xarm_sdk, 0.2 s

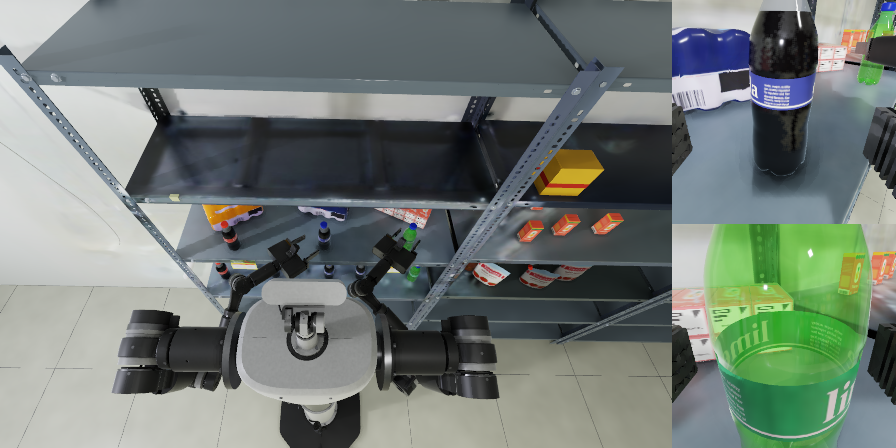R 475 -347 465, 77 -63 -7, -64 -77 0, 80. L 432 38 462, 63 -77 -7, -77 -64 0, 79. Camera -181 -48 1503, 57 -1 -82, 1 -100 2
right.set_servo_cartesian([474.8, -347.2, 465.1, -176.6, -85.9, -42.8])
right.set_gripper_position(847)
left.set_servo_cartesian([431.6, 37.7, 462.2, 176.5, -86.0, -47.0])
left.set_gripper_position(844)

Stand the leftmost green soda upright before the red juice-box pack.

right.set_servo_cartesian([449.7, -325.2, 464.5, -176.4, -85.3, -42.9])
right.set_gripper_position(850)
left.set_servo_cartesian([431.8, 37.6, 462.0, 176.5, -86.0, -47.0])
left.set_gripper_position(846)
